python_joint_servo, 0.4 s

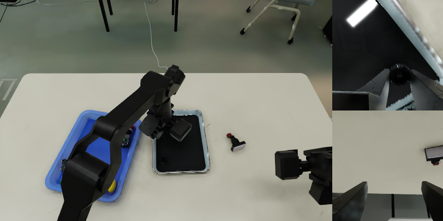R joints -26 70 47 -33 -19 155, 301 -337 129, 62 5 -78, -8 100 0, 55. L joints -28 142 125 -66 0 -168, 454 11 23, 12 -6 -99, 64 77 4, 17. Camera 69 7 649, 58 0 -81, 0 -100 0
right.servo_j([-0.462, 1.213, 0.821, -0.578, -0.327, 2.700])
right.gripper.move(0.055)
left.servo_j([-0.486, 2.476, 2.188, -1.146, -0.008, -2.930])
left.gripper.move(0.017)

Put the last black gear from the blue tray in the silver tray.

right.gripper.move(0.056)
left.servo_j([-0.486, 2.480, 2.175, -1.129, -0.008, -2.930])
left.gripper.move(0.000)
